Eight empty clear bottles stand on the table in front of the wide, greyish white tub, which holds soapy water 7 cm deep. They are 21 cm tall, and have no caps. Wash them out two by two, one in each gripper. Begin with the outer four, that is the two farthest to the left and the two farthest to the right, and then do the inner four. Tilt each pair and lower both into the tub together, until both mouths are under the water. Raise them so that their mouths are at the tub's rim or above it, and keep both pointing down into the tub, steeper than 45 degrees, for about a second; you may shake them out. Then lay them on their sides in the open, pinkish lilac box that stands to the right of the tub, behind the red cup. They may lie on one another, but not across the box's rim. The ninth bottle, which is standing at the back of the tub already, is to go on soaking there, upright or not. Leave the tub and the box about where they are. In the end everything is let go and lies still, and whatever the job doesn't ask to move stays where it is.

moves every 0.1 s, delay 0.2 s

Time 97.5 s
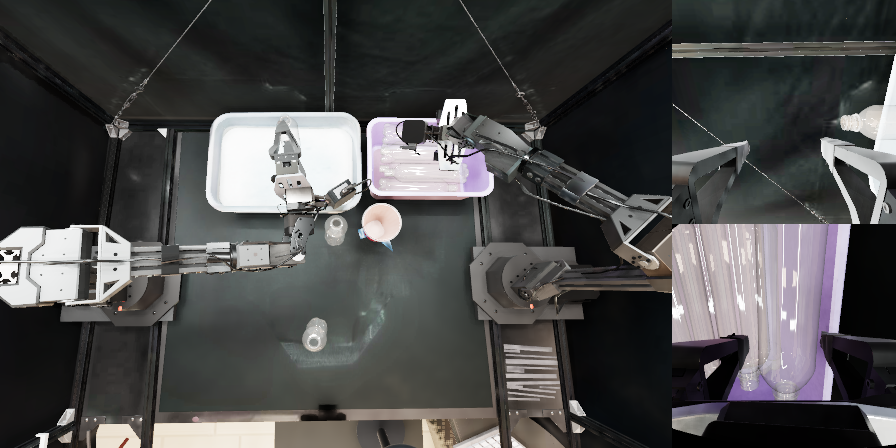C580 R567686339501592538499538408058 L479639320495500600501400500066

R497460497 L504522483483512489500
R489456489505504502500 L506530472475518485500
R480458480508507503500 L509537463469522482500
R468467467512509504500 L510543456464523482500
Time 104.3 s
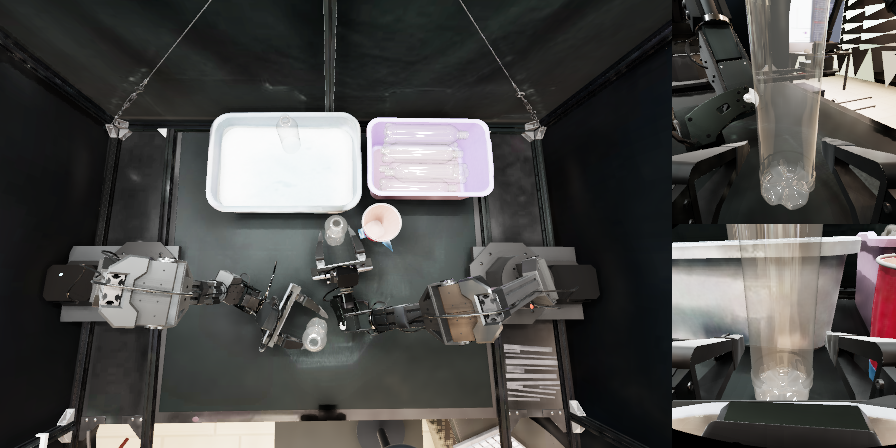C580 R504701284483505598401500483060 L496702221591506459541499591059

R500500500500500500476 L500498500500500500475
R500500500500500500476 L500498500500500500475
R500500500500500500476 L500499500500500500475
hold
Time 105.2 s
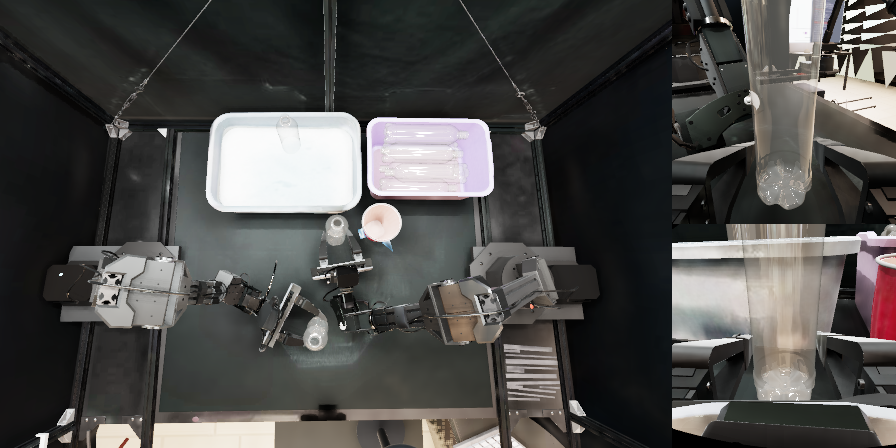C580 R504701284483505598401500483050 L497701221591506459541499591051

R498454494497501490490 L489466511508498504490
R498456490494503481490 L480473522517496507490
R499459490492503472490 L471482538526493510490
R500461492491503467490 L468488550532491511490
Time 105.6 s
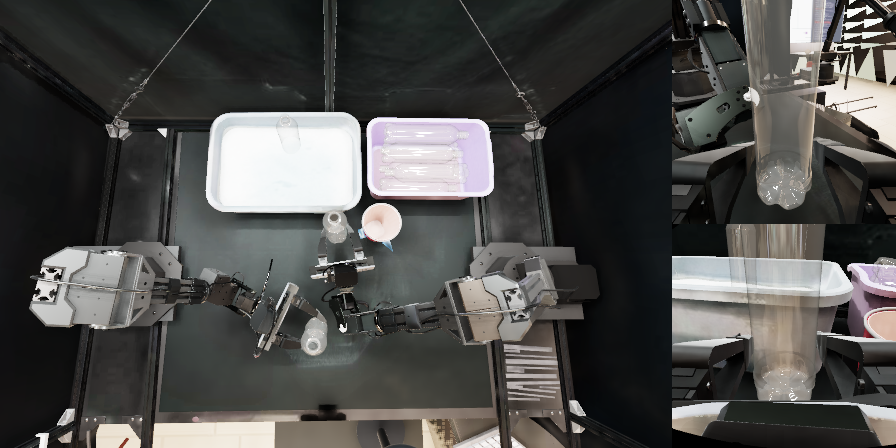C580 R504689284486509599402509485050 L495689223591509460540495591051

R503463500490502464490 L467491559536491512490
R505464507490502462490 L466493563538491513490
R506467518491501462490 L466492569540491514490
R507469525491500461490 L467491571541492515490
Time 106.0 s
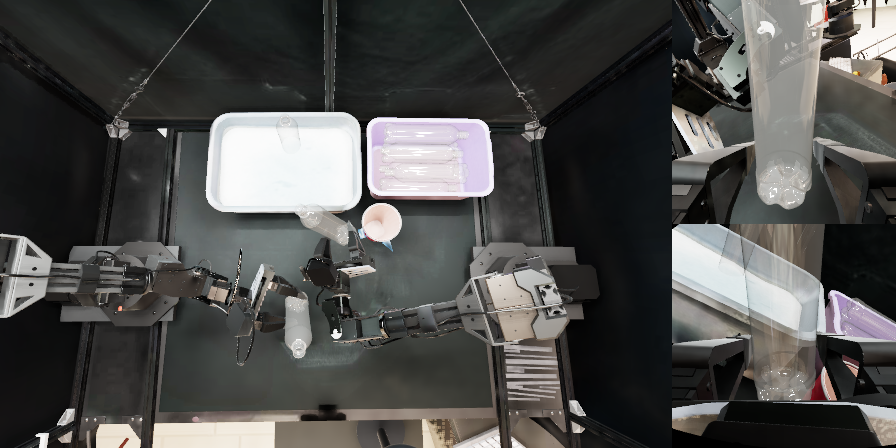C580 R505677283496523597415551484050 L484682238592532476535463586051

R507471531490497461490 L468489573541492518490
R506471534489495462490 L468487574541493519490
R504472538488493464490 L471482575538493520490
R503474541488492464490 L472480577535492521490
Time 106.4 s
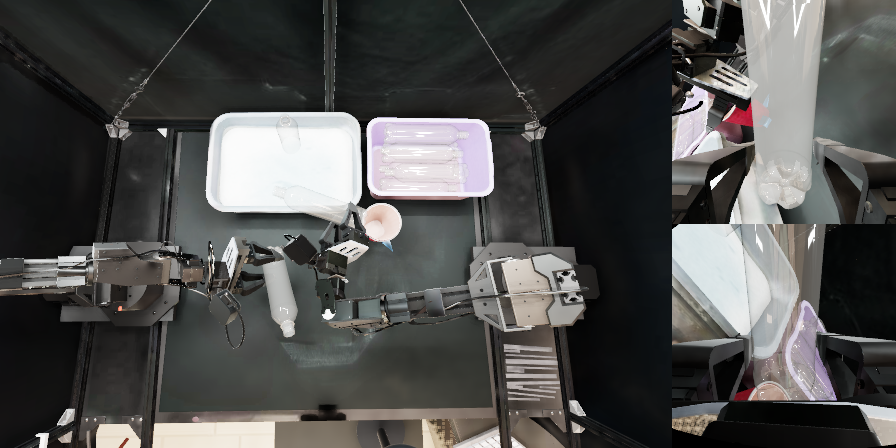C580 R508668292509533594455586475050 L472677262585552505539431561051

R501476543487490465490 L473479578528489522490
R500477544487488466490 L473479578524487523490
R499477545487486467490 L473480579520486523490
R498478545487485468490 L474481579518486523490
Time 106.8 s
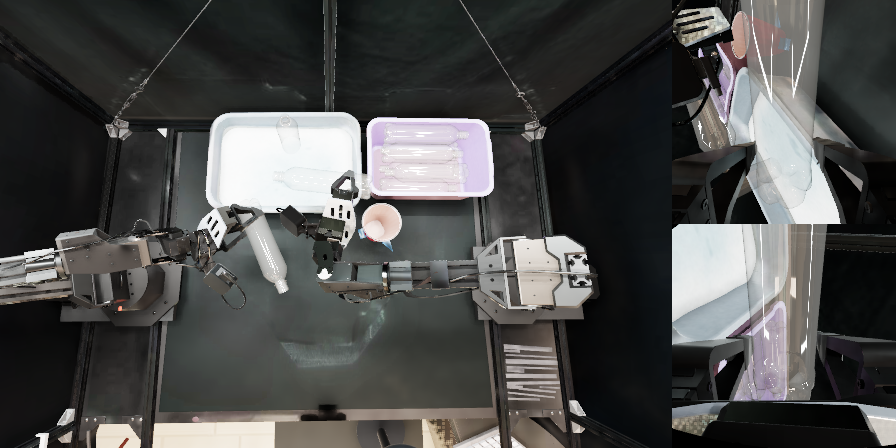C580 R511662306518540590506591458050 L461669287568563537554422532050

R496480545487483468490 L474484580516486524490
R495481546487482469490 L474485580515486525490
R494486546487480469490 L475489579515488528490
R493491545487478469490 L475492578515491531490
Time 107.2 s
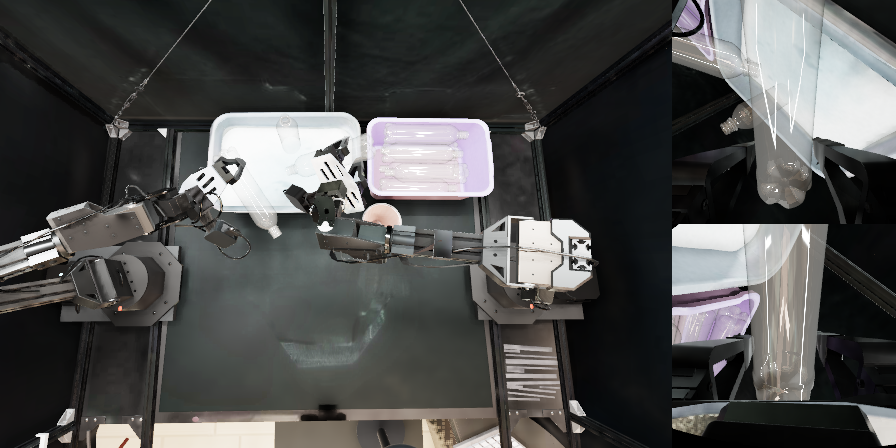C580 R511657322521547586553568449050 L450662313543567560570433525050

R491502541488478471490 L479501569514494531490
R491509538489479473490 L481508562513496530490
R491524528492484480490 L489521543509498522490
R492534520494488487490 L492532529505498515490
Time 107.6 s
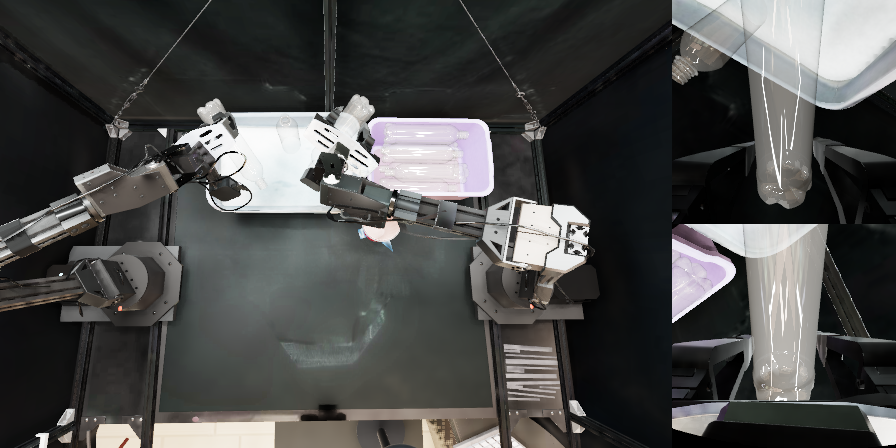C580 R511655337520553583586532459050 L442659337514565575587457522050

R492539509497493494490 L497536515502499507490
R494541502499496497490 L497541507500499504490
R495533499 L497534504
R496524500 L497526503500500503490
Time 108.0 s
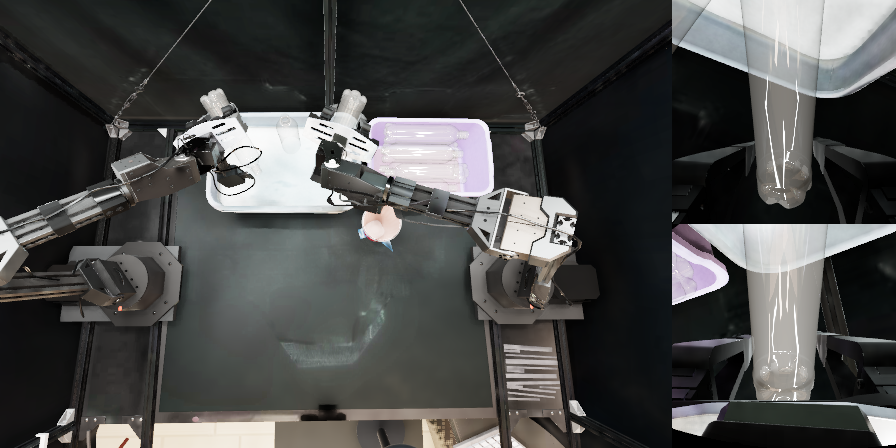C580 R510665343517555581593517469050 L440667345504561579592468520050

R496508500 L497510502501500504490
R496498499 L498499501501499504490
R495480498502499498490 L499480498504499505490
R494465497503499498490 L502463496507499506490
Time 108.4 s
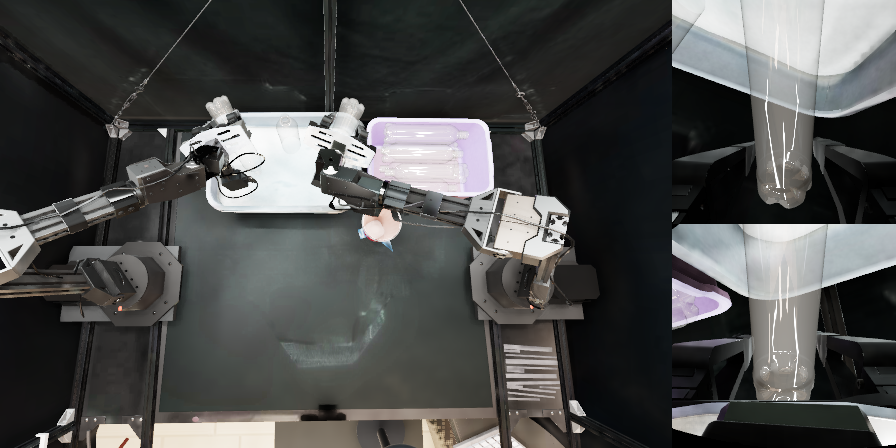C580 R510671343517555581594516469050 L440673345503560580593469520050

R493450496504499499490 L507446494509499505490
R491441494504498500490 L509439493510499505490
R492444494504498501490 L507446494509499505490
R493450495504499501490 L505454495508499504490
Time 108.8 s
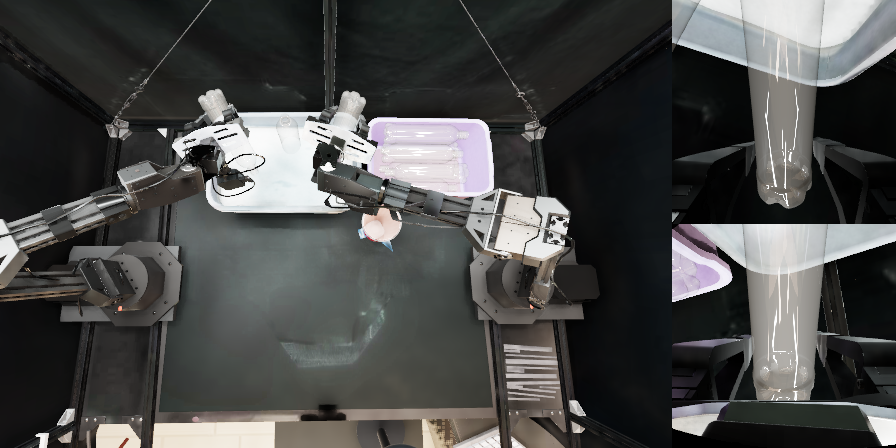C580 R510662343520553582594513469050 L440660343499554584595474518050

R494463496503499501490 L504468498506499503490
R494473497503498502490 L503478500504499502490
R494482497502498502490 L502487502503499502490
R495486497502498502490 L502492502
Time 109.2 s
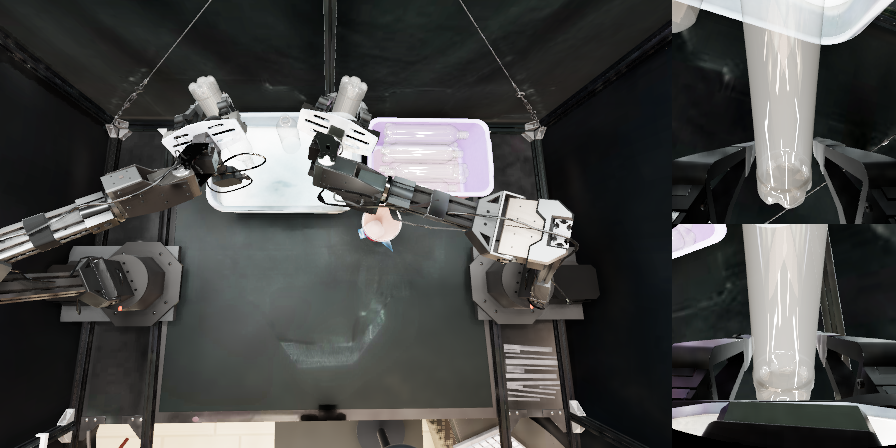C580 R509650342521551584594513469050 L442647341497548588596476517050

R495488498 L502495502
R495488498 L503496503
R495488498 L503496503
R495488498 L503496503
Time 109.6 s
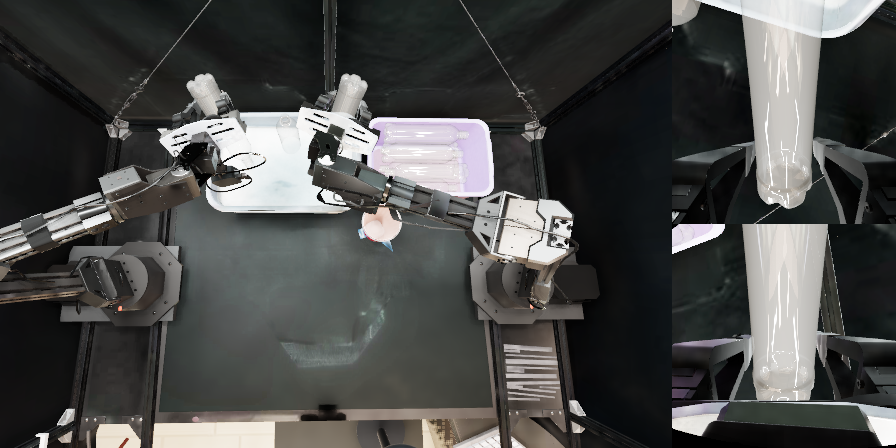C580 R509648342521550584594513469050 L442645340496547588596477517050

R496492498 L502498503
R498494499 L501501502
R498497499 L501501501
L501502500
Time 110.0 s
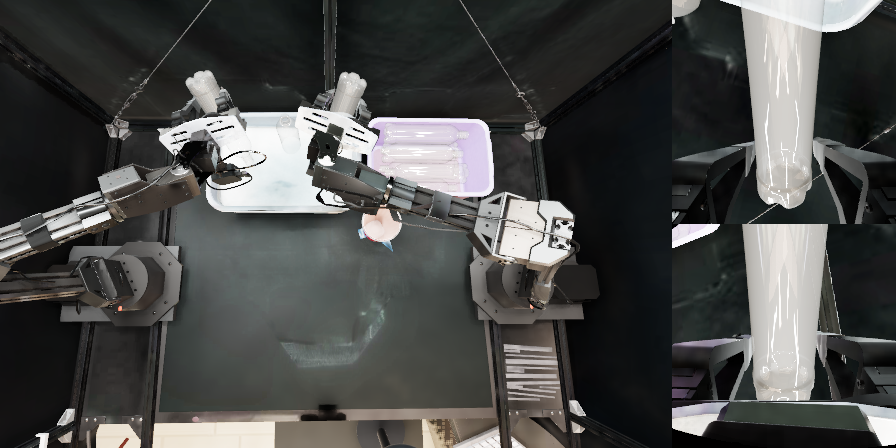C580 R508646341519550585594514470050 L442643341496546589596476517050

hold
hold
hold
hold
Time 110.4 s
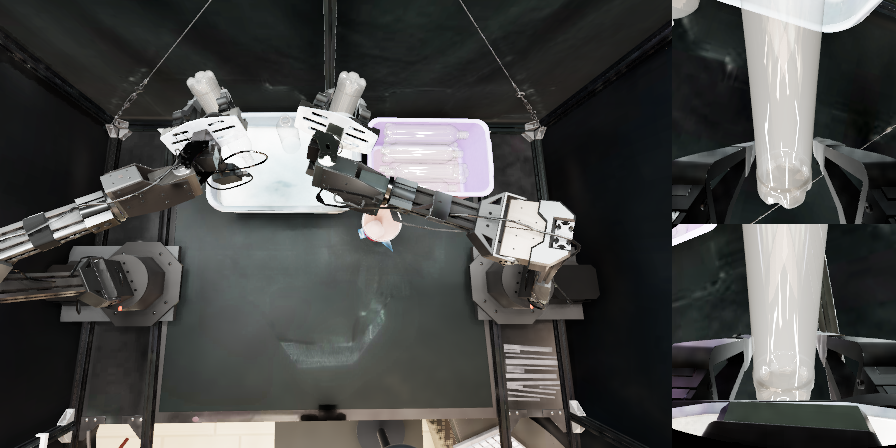C580 R508646341519549585594515471050 L442644341495546589596477517050

R505502499497502502490 L502500499500500499490
R511504498495504504490 L504501497500499497490
R525511495490510509490 L511500493502497494490
R540518494485516512490 L517500491503495491490
R556526490478523515490 L526499486504493487490
R567530487473529518490 L530500484505492484490
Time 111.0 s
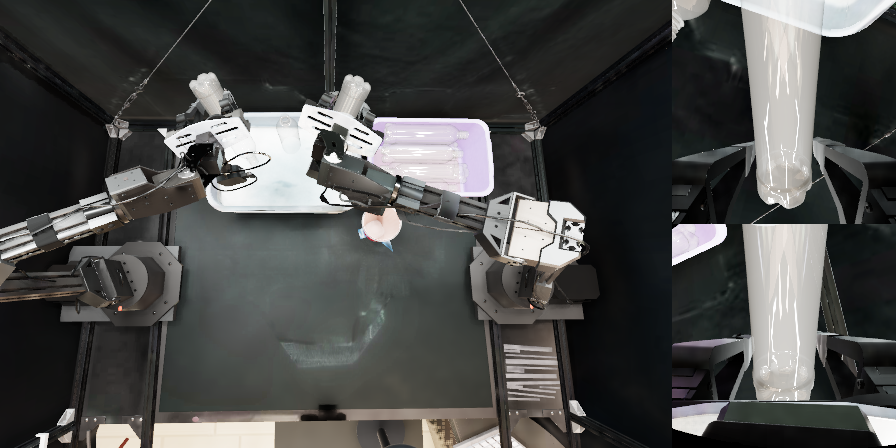C580 R509646339518555582593519467050 L443644340495545589595474518050

R572533480470532518490 L537500480508491481490
R572534476469533517490 L540500478509490478490
R570533471468534515490 L543500477511489476490
R567532468467535514490 L543499478512489474490
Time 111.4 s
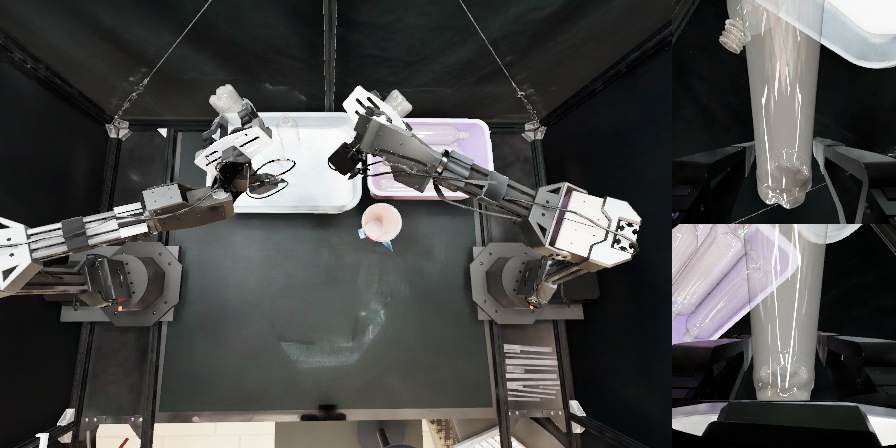C580 R532654334524582552569523431050 L456645334494540592584453526050

R565531466466534512490 L542500479513491473490
R563530464465534511490 L542499479514492472490
R557530464466532509490 L542499480514493471490
R550529465467529508490 L543499479514494470490
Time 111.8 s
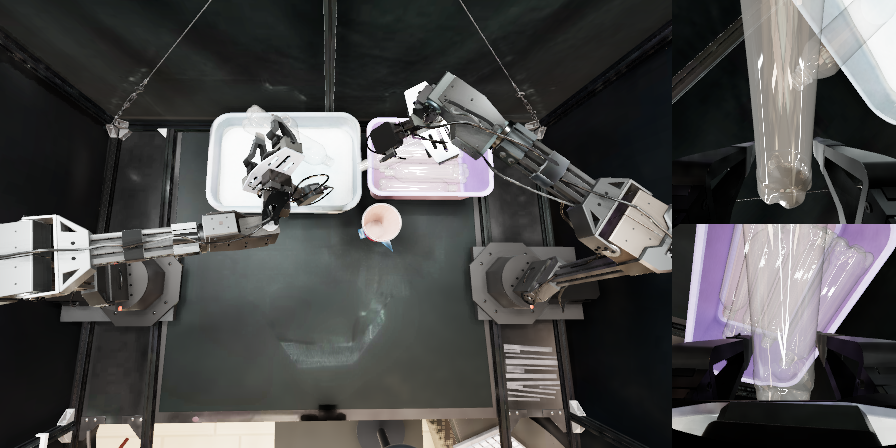C580 R553661326522597515538505408050 L469646327493530595565429527050

R538533470473523505490 L539498482514495472490
R528536475478517504490 L536498483513497474490
R515535481485510502490 L530497486511498476490
R507533487491506501490 L526496487510499478490
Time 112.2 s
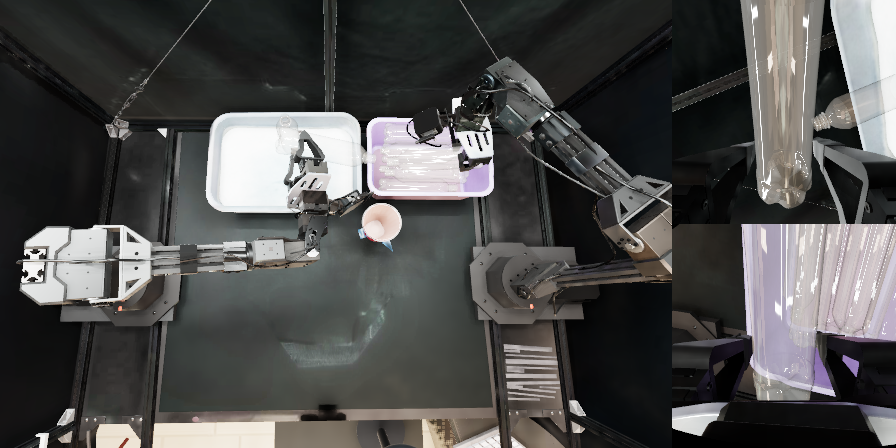C580 R572670316509596473504473404050 L486648319493514599531406515050

R502533490494502501490 L520494490508500482490
R500534492495501500490 L516494492507500485490
R501531492494501500490 L510493495505500489490
R501527493494501499490 L506493496504500492490
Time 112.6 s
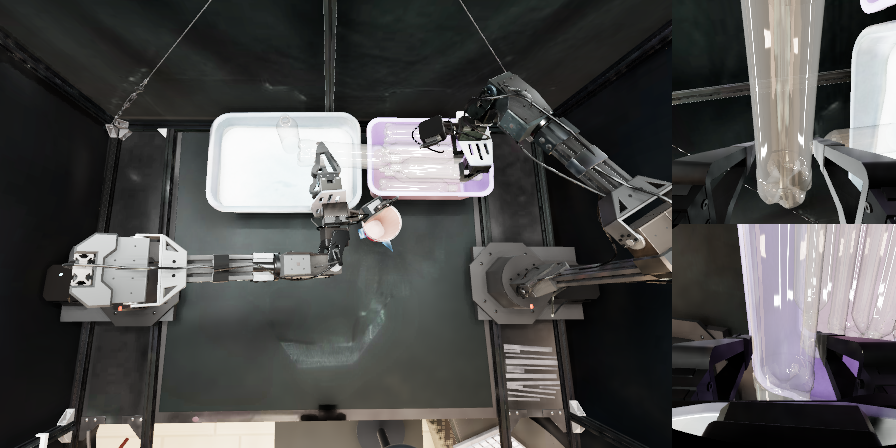C580 R575678313505595468499468405050 L495649315494504600510401505050

R501520493494501499490 L502493498503500494490
R502515493494501499490 L500492499502500495490
R502512493494501499490 L499492500501500496490
R501512493494501499490 L499492500501500497490
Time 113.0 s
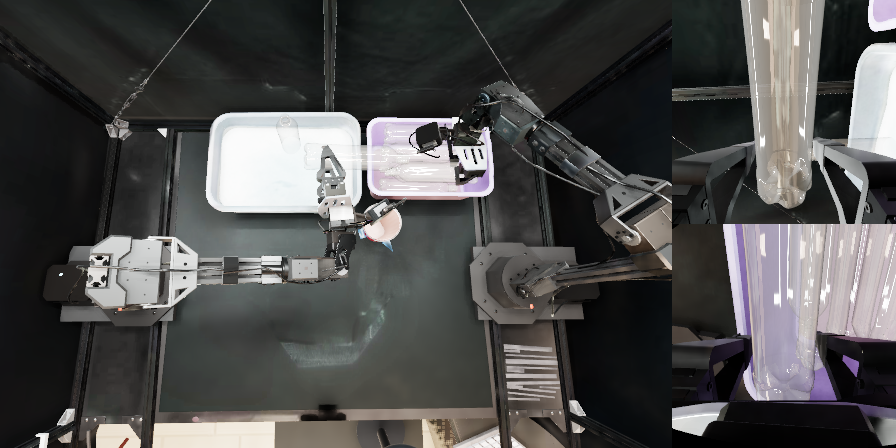C580 R575683313505595468500468405050 L498650314495501600504400501050

R502512493494501499490 L499492500501499497490
R502511493495502499490 L498493500501499497490
R502508496496501500490 L499494500
R501505497 L499496500
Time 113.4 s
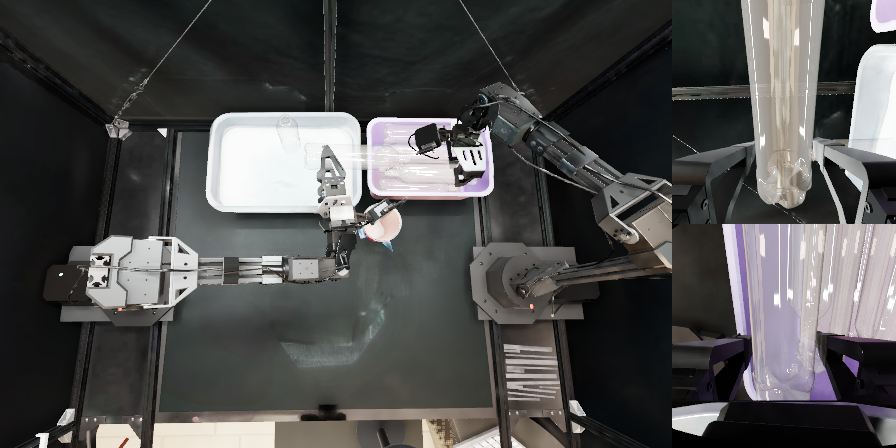C580 R575684312505594466500466406050 L498649314494501600503400501050

R501503499 L499496500
L499496500
L499497500
L500497500
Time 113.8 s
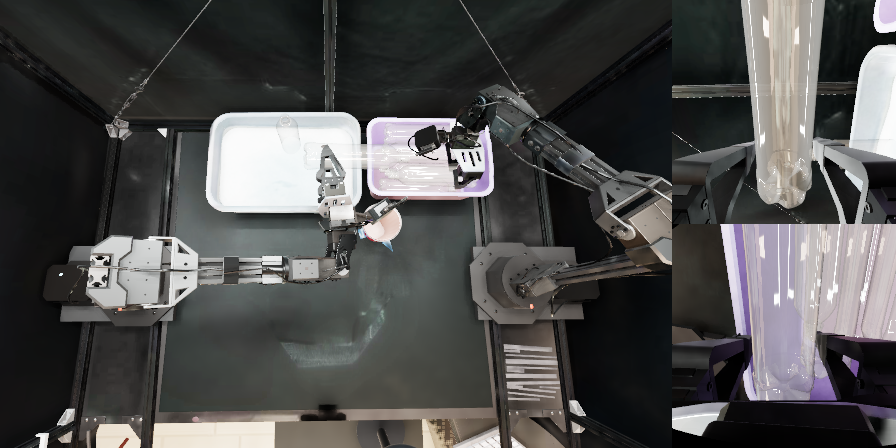C580 R575686311505593463499463407050 L498648314494500600502400500050

L500497500
L499498500
L499498500
L499498500
L499498500
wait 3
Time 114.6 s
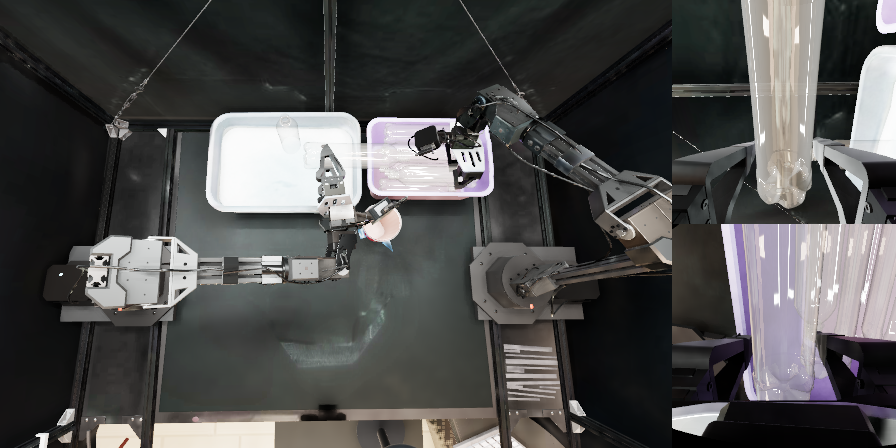C580 R575686311505593463499463407050 L498648314494500600501400500050

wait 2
R500500500500500500514
R500500499500500500510
R500500500500500500507
hold
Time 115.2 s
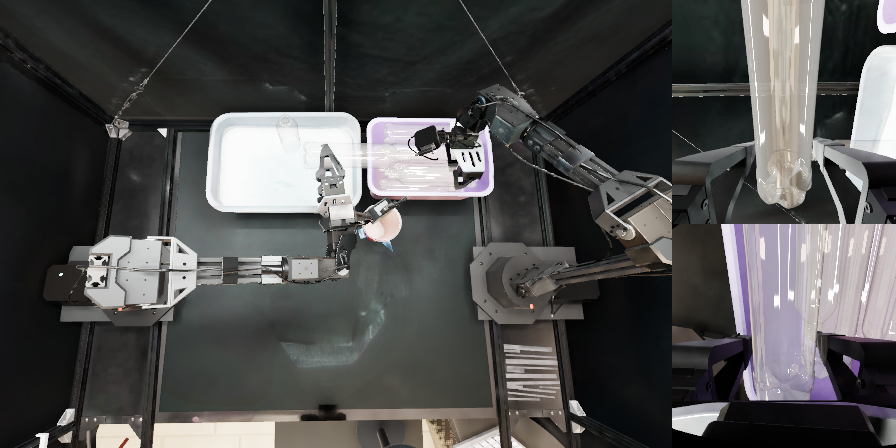C580 R575686311505593462499462407054 L498648314494500600501400500050

hold
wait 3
R503494501
R505488502
R511471503
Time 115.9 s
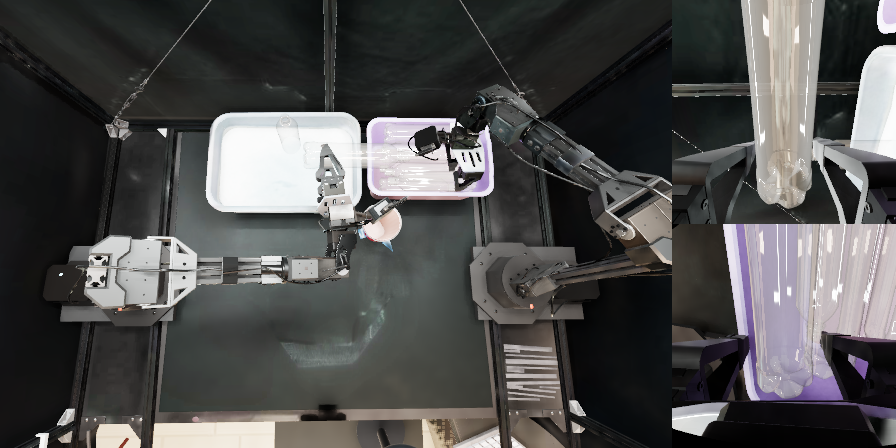C580 R575686311505593462499462407058 L498648314494500600501400500050

R516456506
R505445505506501501500
R493443504510501501500
R467442501516499501500
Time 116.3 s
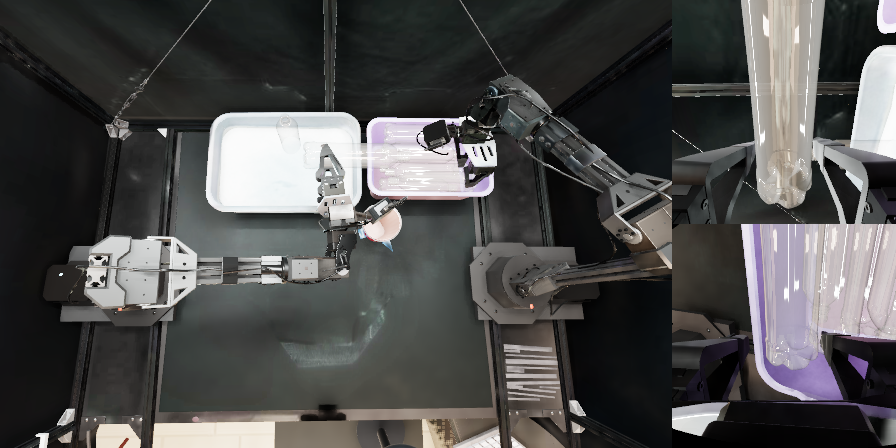C580 R579678312506592462498462408058 L498648314494500600501400500050

R449442498520498501500
R434445495523498502500
R430448494524498504500
R428458496523499505500
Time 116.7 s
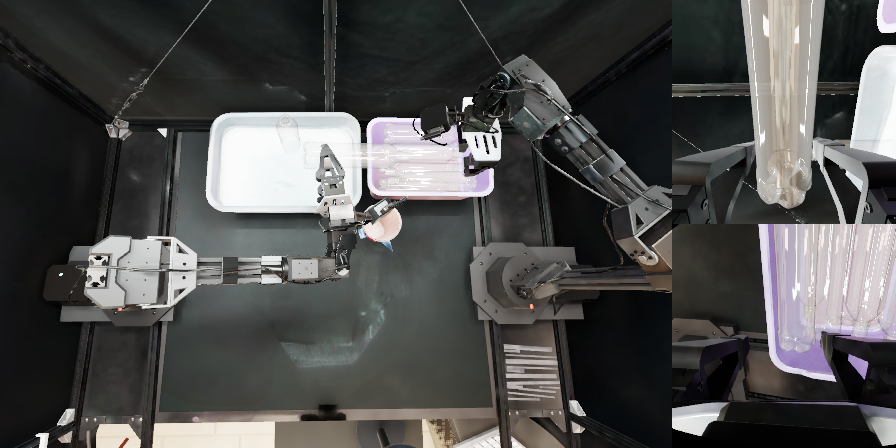C580 R572662313506597475497476403058 L498648314494500600501400500050

R427468497520500505500
R433486500514500504500
R440497501509500503500
R453503502505501502500
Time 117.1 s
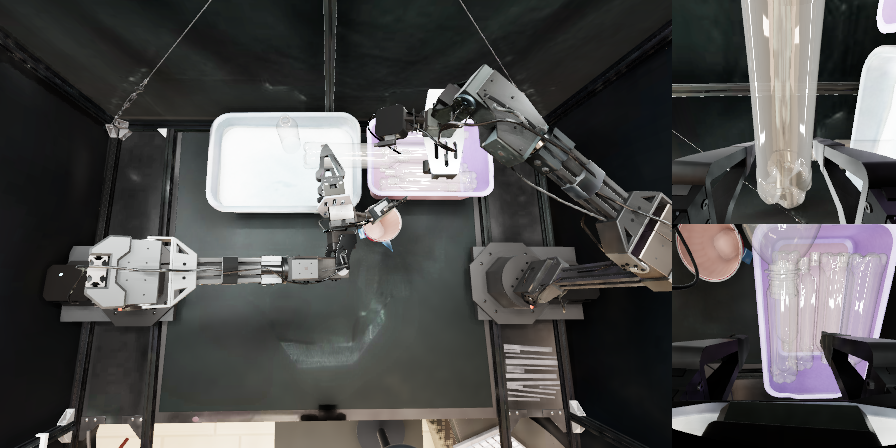C580 R545649311503600503499503400058 L498648314494500600501400500050

R463504502502501502500
R468503502
R470502501
R475500499
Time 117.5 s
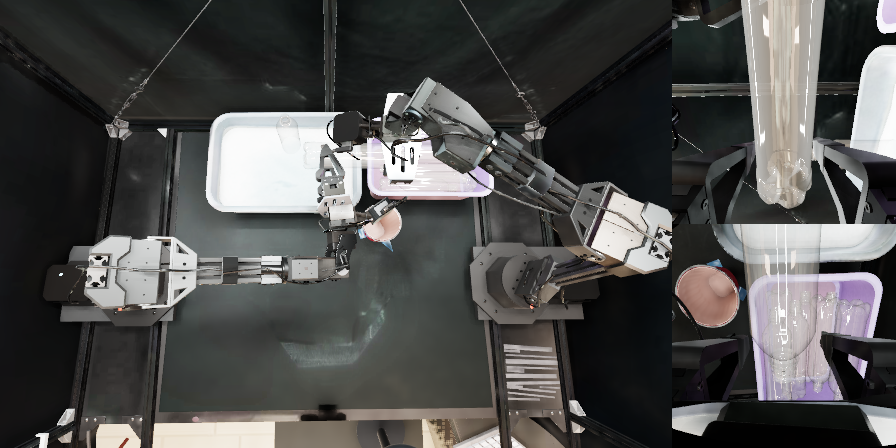C580 R529651312503600508499508400058 L498648314494500600501400500050

R479498498
R488494498
R493493498
R496492498
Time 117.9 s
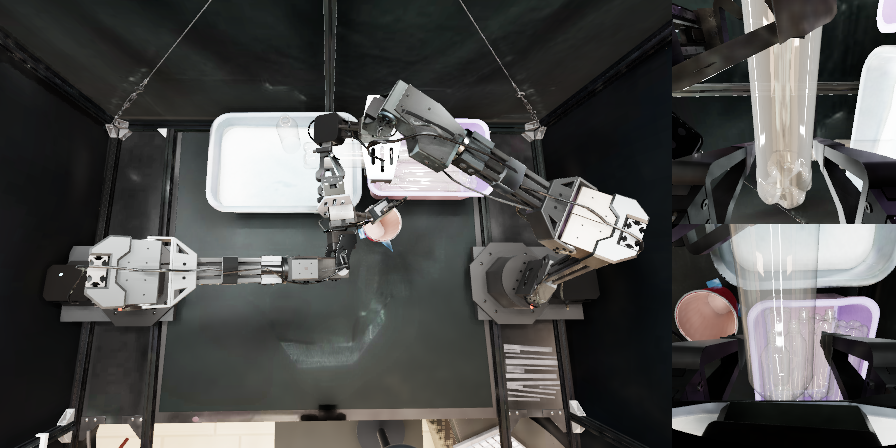C580 R523654312502600508499508400058 L498648314494500600501400500050

R496492497
R496492497
R496492497
R497493497
R499495499
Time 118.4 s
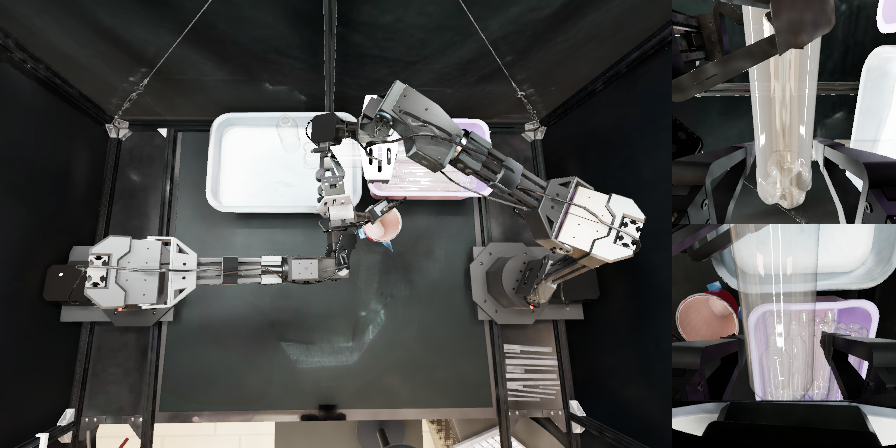C580 R521654312502600508499508400058 L498648314494500600501400500050

R499497499
R500497500
R500498500
R500498500
R501498500
R501498500
hold
R501499500501500500467
R501499500501500500467
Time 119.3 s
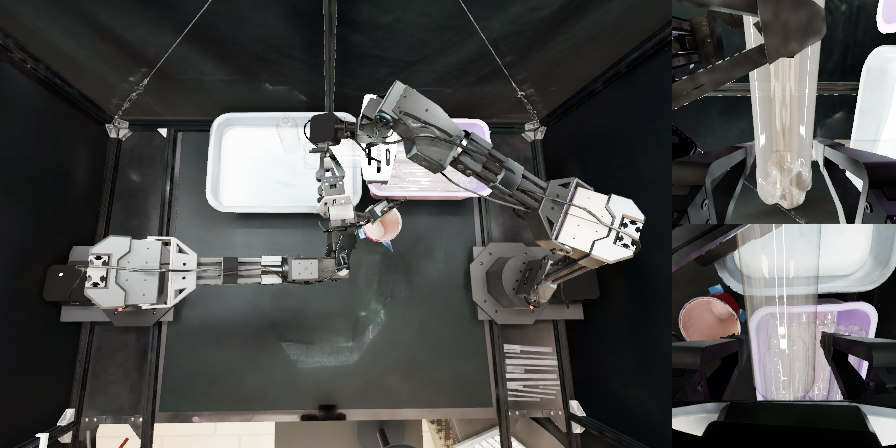C580 R521653312501600508498509400058 L498648314494500600501400500050

R500498500500500500476
R500500500500500500476
R501500501500500500476
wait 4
L500500500499500500517
L500501500499500500517
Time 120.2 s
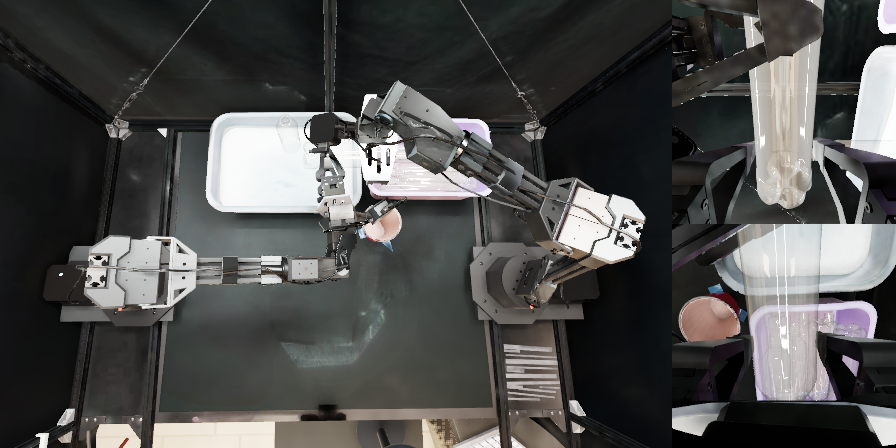C580 R521653312501600509498509400049 L498647314494500600501400500050

L500501500500500500514
hold
hold
hold
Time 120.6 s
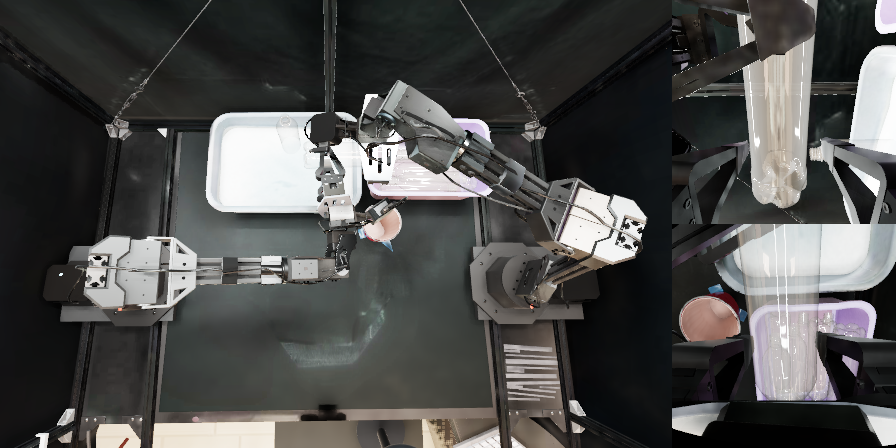C580 R521652312501600509498509400049 L498648314494501600501400501066

hold
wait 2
R505502500 L496500500
R511502500 L491500501
R528502501 L478499501
